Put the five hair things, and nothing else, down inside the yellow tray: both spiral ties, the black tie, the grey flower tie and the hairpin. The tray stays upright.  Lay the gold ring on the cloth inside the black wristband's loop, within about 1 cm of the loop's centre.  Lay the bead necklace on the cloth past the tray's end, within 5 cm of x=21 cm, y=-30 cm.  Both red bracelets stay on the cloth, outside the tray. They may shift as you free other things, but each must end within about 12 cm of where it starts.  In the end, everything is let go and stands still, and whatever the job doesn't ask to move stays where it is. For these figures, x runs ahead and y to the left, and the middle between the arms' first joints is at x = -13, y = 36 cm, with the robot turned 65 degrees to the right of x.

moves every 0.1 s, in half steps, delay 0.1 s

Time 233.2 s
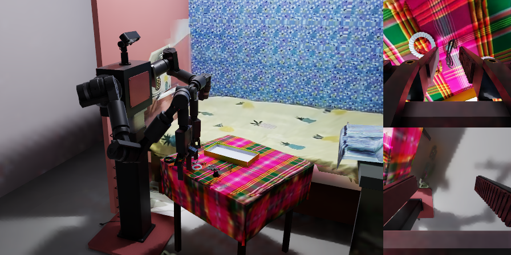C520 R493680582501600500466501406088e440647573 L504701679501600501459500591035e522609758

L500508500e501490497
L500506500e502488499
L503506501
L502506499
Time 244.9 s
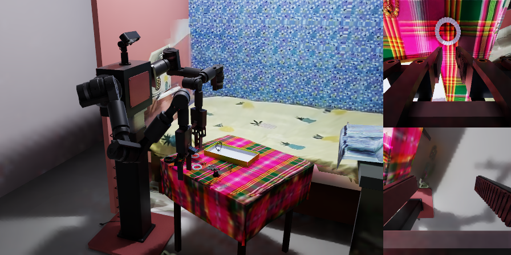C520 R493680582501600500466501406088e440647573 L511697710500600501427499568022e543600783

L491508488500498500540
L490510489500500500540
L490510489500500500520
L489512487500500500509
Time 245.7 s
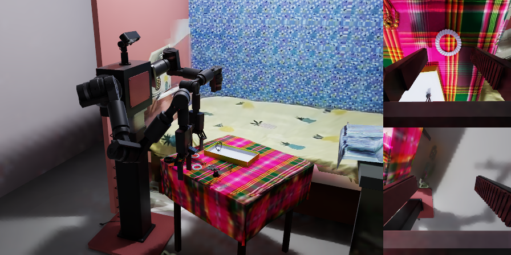C520 R493680582501600500466501406088e440647573 L508700706500600501427499568071e540601779

L492516490
L494508494
L497510497
L497516497
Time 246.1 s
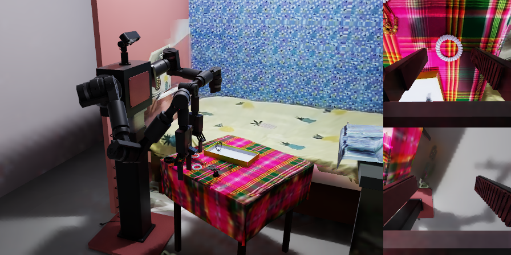C520 R493680582501600500466501406088e440647573 L506703704500600501427500568071e539602777

L497520497
L497514499
L500514500
L500516500
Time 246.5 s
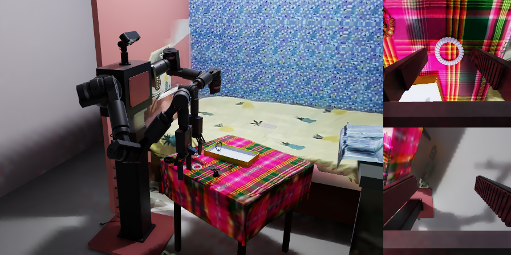C520 R493680582501600500466501406088e440647573 L506706704500600501427500568071e538604776

L500516500
L500514500
L500512500
L501512502
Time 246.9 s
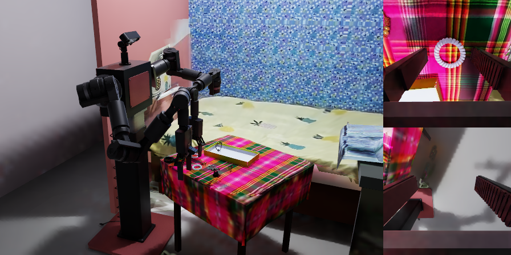C520 R493680582501600500466501406088e440647573 L506709703500600501426500568071e538605776

L501510502
L500510500
L500508500
L500508500
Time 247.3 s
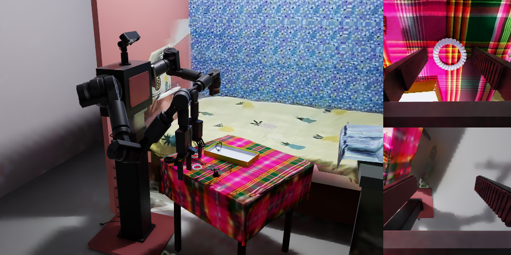C520 R493680582501600500466501406088e440647573 L506710703500600501426500568071e538606776

L500508500
L501506502
L501506502
L500506500
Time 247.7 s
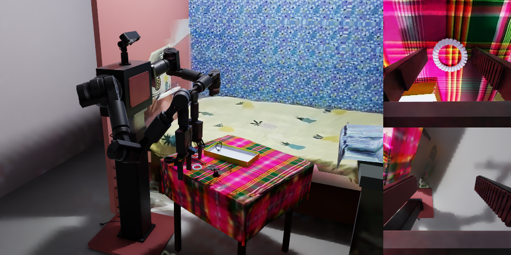C520 R493680582501600500466501406088e440647573 L506712703500600501426500568071e538607776

L500506500
L501506502
L501508502
L500500500
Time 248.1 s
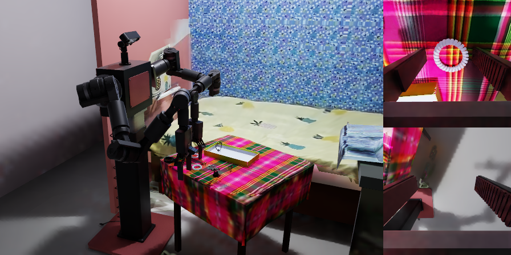C520 R493680582501600500466501406088e440647573 L506712703500600500426500568075e538607776

L500500500
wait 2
L500492500500500500495
L501482502500500500495
L501488502500500500492
L500496500500500500492
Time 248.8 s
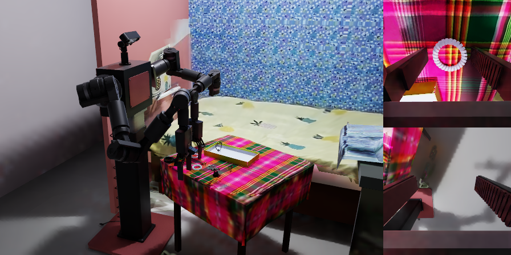C520 R493680582501600500466501406088e440647573 L506711704500600501427500568069e538607776

L500500500500500500492
L500500500500500500492
L500500500500500500492
L500500500500500500492
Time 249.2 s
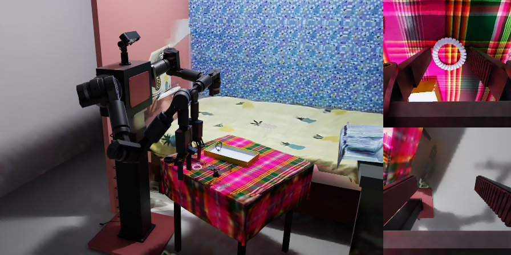C520 R493680582501600500466501406088e440647573 L506711704500600501427499568058e538607776

L500500500500500500492
L500500500500500500492
L502502499500500500495
L502502499500500500492
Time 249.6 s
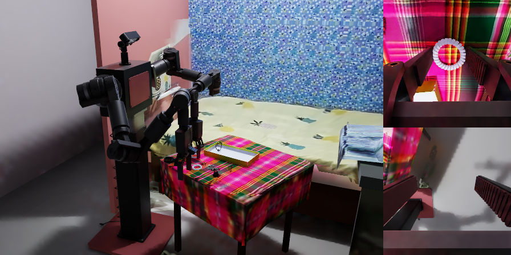C520 R493680582501600500466501406088e440647573 L505710704500600501427499568053e538606776

L500494500500500500495
L500486500500500500495
L500470500500500500506
L502458499
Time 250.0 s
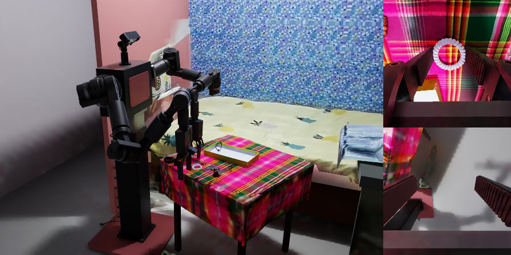C520 R493680582501600500466501406088e440647573 L506709704500600501427500568052e538605776

L510446498
L521438499
L540434498
L552434498
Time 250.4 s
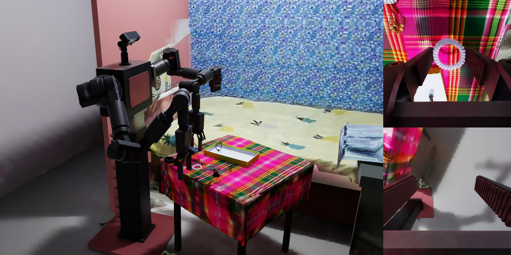C520 R493680582501600500466501406088e440647573 L508698704500600501427499568052e539600777

L533462498
L512486498
hold
hold
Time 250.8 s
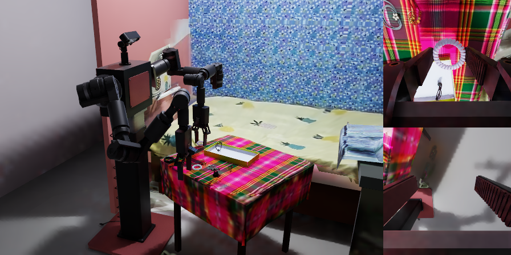C520 R493680582501600500466501406088e440647573 L515690703501600500426500567052e541596779

L536512500500494500500e505504509
L617534500501480502500e512512528
L682550510500468500500e516516539
L659544521499472498500e515512535
L576520515500486500500e506506517
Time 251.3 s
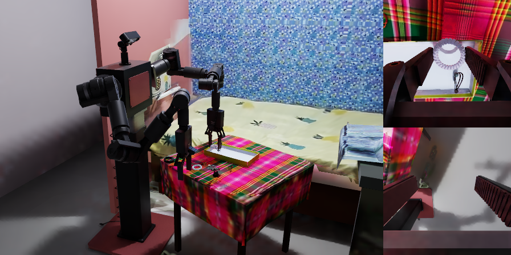C520 R493680582501600500466501406088e440647573 L539697704500600500418500557052e543598783

L517504507
hold
hold
hold
